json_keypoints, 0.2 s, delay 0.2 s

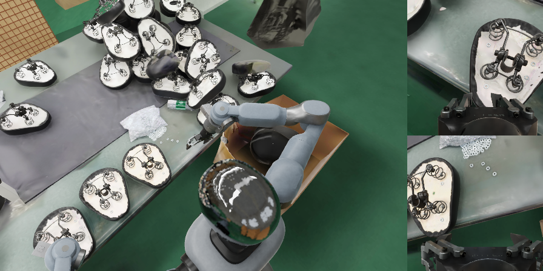R 437 -214 204, 26 30 -92, -12 -93 -34, 102. L 394 488 156, 31 25 -91, 60 -80 -2, 35. Camera -49 150 1228, 42 -36 -84, -65 -76 0
{"right": {"points": [405.9, -250.1, 314.2, 444.1, -156.6, 225.0, 429.8, -270.9, 183.3]}, "left": {"points": [356.1, 457.4, 266.1, 410.2, 465.9, 155.9, 377.6, 509.9, 156.9]}}

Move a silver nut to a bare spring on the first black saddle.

{"right": {"points": [406.1, -250.1, 314.3, 444.2, -156.4, 225.2, 429.8, -271.2, 183.3]}, "left": {"points": [336.4, 447.4, 316.3, 412.2, 426.9, 206.6, 339.2, 526.1, 206.8]}}
